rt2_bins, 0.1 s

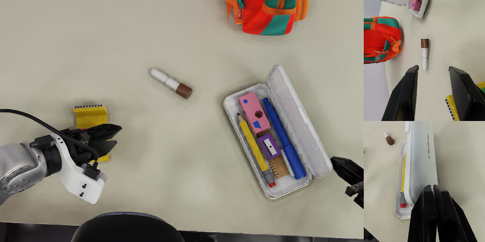R 244 -281 88, 66 59 -46, 40 -80 -45, 0. L 261 82 105, 45 -71 -54, -51 29 -81, 29. Camera 60 -42 913, 28 2 -96, 6 -100 0

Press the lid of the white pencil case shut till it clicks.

0 127 130 129 128 130 129 255 128 128 128 128 128 128 164
